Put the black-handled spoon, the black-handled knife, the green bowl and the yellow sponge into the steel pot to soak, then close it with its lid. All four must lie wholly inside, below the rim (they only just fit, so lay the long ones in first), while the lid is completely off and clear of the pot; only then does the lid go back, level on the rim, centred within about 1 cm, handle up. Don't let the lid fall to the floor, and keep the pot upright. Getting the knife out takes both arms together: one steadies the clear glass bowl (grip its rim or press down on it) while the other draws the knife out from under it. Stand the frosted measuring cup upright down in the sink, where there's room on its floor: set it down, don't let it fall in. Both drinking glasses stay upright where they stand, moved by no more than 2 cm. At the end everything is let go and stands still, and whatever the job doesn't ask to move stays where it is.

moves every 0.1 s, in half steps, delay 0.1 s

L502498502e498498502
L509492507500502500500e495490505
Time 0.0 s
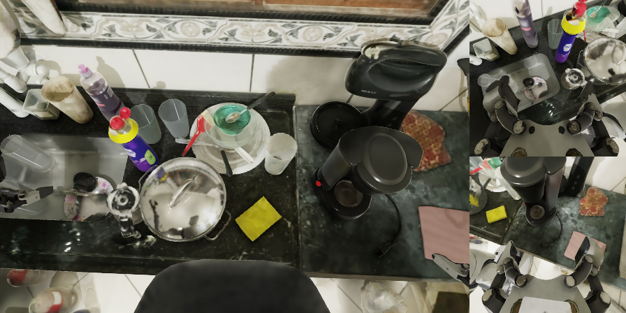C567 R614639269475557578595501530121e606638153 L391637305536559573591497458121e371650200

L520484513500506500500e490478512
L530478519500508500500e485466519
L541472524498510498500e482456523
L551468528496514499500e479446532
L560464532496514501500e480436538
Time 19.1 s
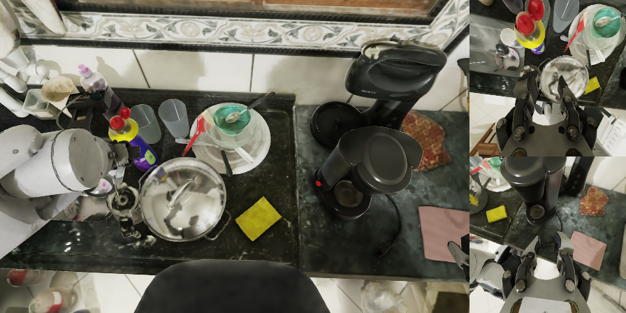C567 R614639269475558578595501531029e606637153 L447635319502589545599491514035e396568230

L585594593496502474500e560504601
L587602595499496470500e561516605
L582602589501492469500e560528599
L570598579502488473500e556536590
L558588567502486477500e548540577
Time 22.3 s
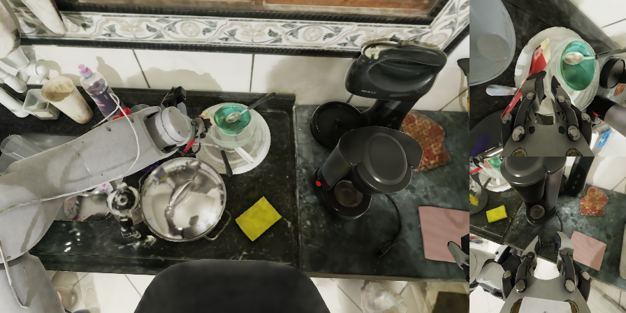C567 R614639269475558578595501531029e606637153 L480678358528582551587456522006e423585271

L500500500500500500495
L500500500500500500495
L500500500500500500495
L500500500500500500504
L500500500
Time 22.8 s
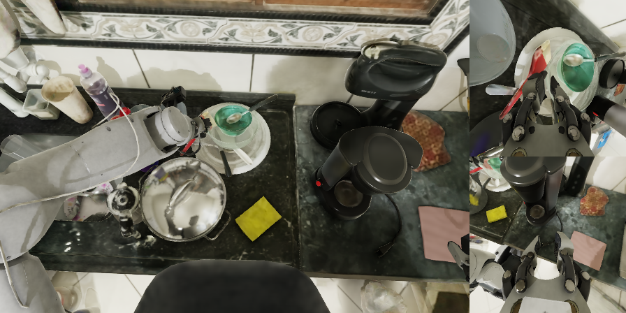C567 R614639269475558578595501531029e605636152 L480678358528581551587456522005e423585271

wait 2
R502500498e500498498
R505496495498504502500e495490495
R510492490497508505500e490480490
R515490483495510507500e485468484
R521486478495512507500e478458479
R524480476493516507500e474446478
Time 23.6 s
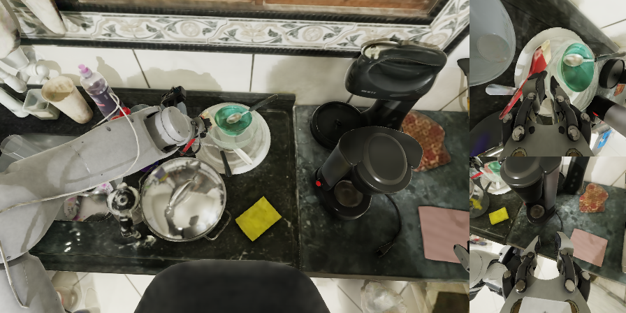C567 R616636266476558578597506525029e603630150 L480678358528581551587456522005e423585271

R526472473491518508500e470434479
R526464475491520506500e464422482
R525456478490522504500e461410486
R520448484490522502500e457400495
R515438493488520500500e455392508
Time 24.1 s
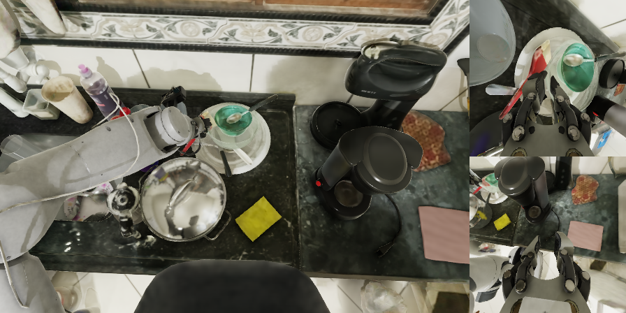C567 R621625261486561578599514507029e594610147 L480678358528581551587456522005e423585271

R505432507487518498500e451384521
R492430524487516494500e447380533
R476432541486514490500e444380550
R461436559486510490500e440384565
R442446579484504489500e439388583
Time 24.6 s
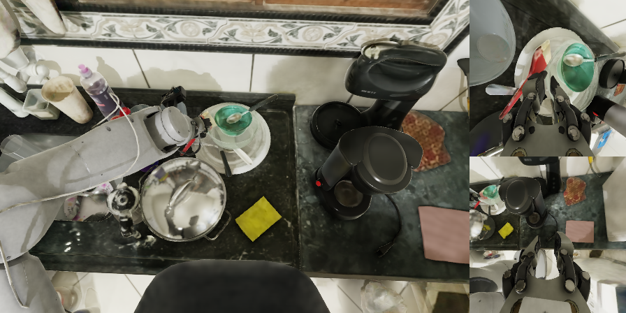C567 R616607269497568573599511494029e581583157 L480678358528581551587456522005e423585271

R423464596482500489500e438396598
R403484610480496489500e436408610
R386510617478492492500e437422620
R371536621477488494500e437438628
R357564616475484494500e437454632
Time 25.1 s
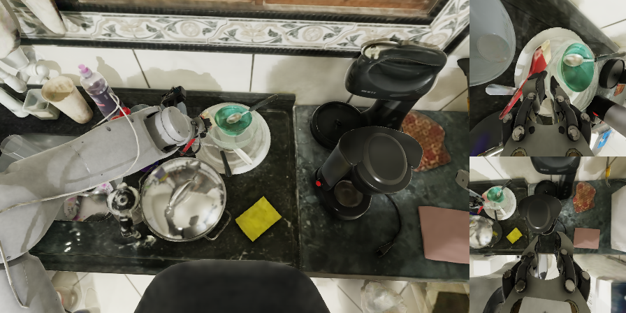C567 R590603297498578562600505497029e566562183 L480678358528581551587456522005e423585271

R347590605473482498500e437470632
R340612588472482503500e441486630
R339628570470482503500e442498625
R340638548470482505500e445510617
R344640526471484507500e449520606
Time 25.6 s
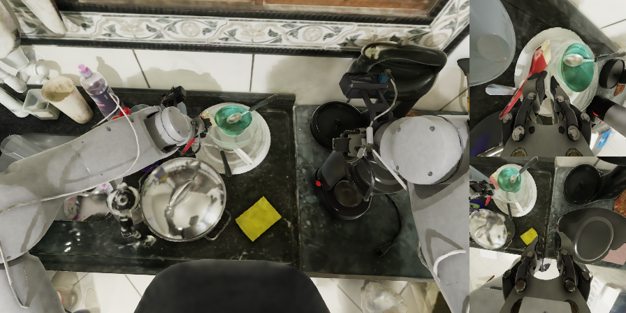C567 R549629318486590542599510511029e551558213 L480678358528581551587456522005e423585271

R355638504469484509500e453526595
R366628490471486509500e460530584
R383614479475490508500e463532569
R400596472477490510500e469530556
R422578473481492507500e475526545
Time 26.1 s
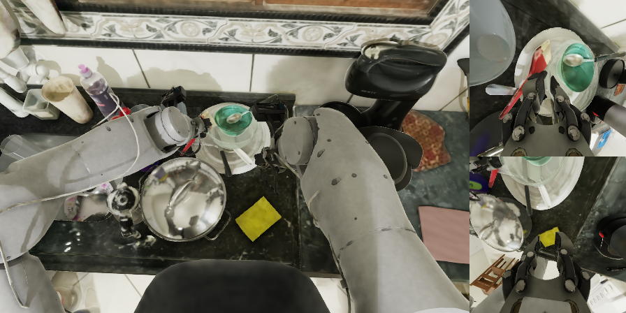C567 R516659316474595519596523517029e542563232 L480678358528581551587456522005e423585271

R445556477487496504500e483520531
R467534485492498501500e489512516
R487514494e495506507
R498504498
hold
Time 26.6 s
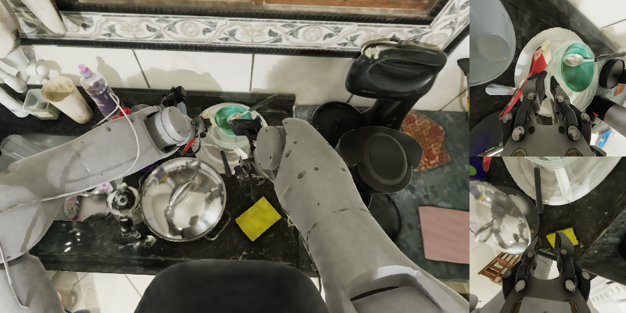C567 R509666312472595512595526518029e540567240 L480678358528581551587456522005e423585271

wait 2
R492508501496496503500e509506515
R471528507489492508500e524520549
R450552515482488513500e545544588
R443570522477490518500e557570610
R452574528475496522500e559586610
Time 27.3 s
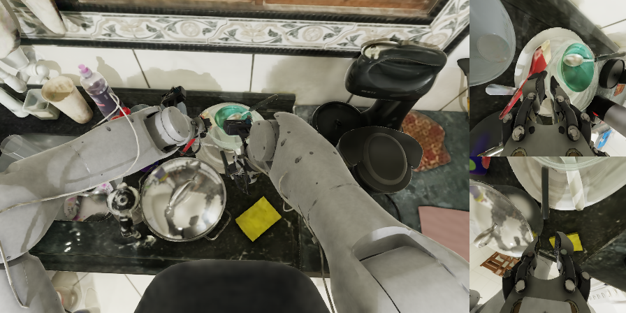C567 R501675316465594500592534522029e545574250 L480678358528581551587456522005e423585271

R472568529479500520500e554586588
R487548520486502513500e536562555
R495522509495502505500e516528524
R498506502
hold
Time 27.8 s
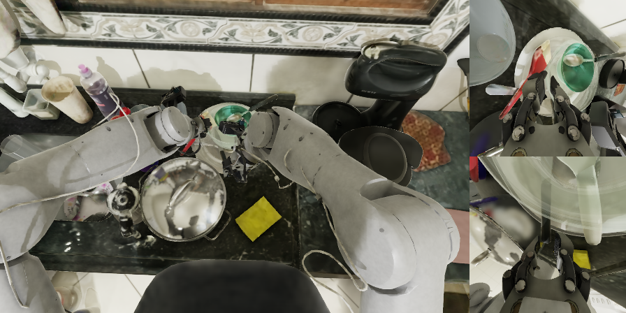C567 R497685320457590491588544518029e553587265 L480678358528581551587456522005e423585271

hold
hold
R500500500500500500471
R500500500500500500471
R500500500500500500483
